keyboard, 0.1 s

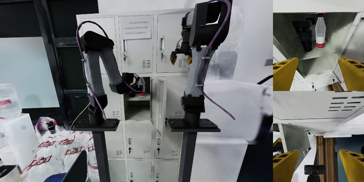R 312 -37 657, 3 88 47, 100 0 -6, 93. L -17 149 714, 25 18 95, 97 1 -25, 93. Camera 274, -1 23 97, 100 3 0

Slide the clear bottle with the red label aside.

L> d1 f5 w8 e1 x17
